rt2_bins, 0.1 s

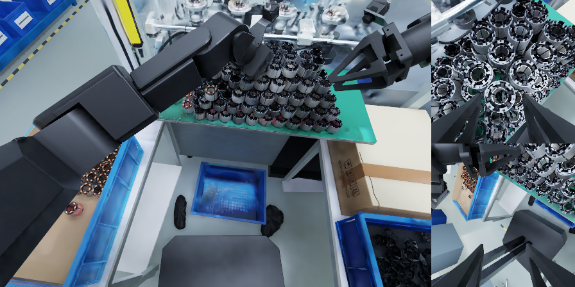R 503 -207 460, 2 73 -68, 33 -65 -68, 51. L 643 -83 385, 44 -52 -73, -76 -65 1, 52. Base. Camera 218 27 717, 50 0 -87, 0 -100 0

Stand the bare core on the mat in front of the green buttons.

0 128 128 128 128 128 128 121 128 128 127 128 129 128 119 128 128 128
